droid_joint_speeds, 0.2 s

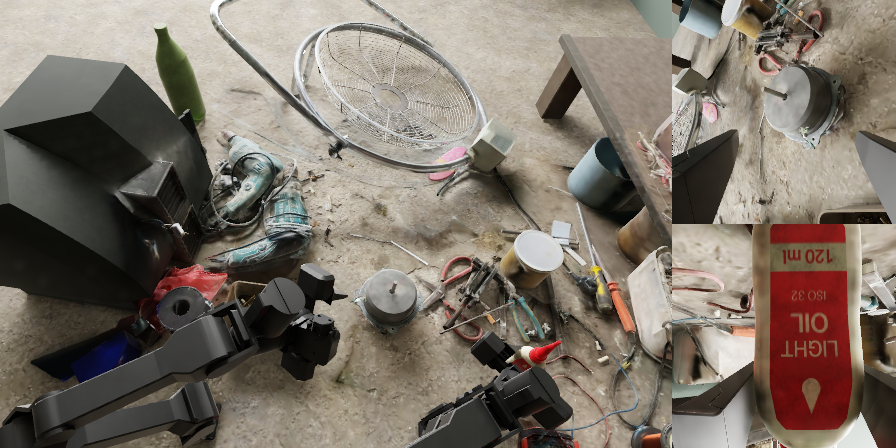R joints -60 18 6 -17 -13 173, 147 -410 91, 61 -63 -47, 72 70 1, 47. L joints -57 51 46 -30 0 60, 164 -19 219, 45 -68 -58, -70 14 -70, 69. Camera -85 -18 898, 54 2 -84, 7 -100 3

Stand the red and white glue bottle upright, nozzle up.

[0.04, -0.02, -0.08, 0.06, 0.04, 0.02, 0.58, 0.00, 0.00, 0.00, 0.00, 0.00, 0.00, 0.19]
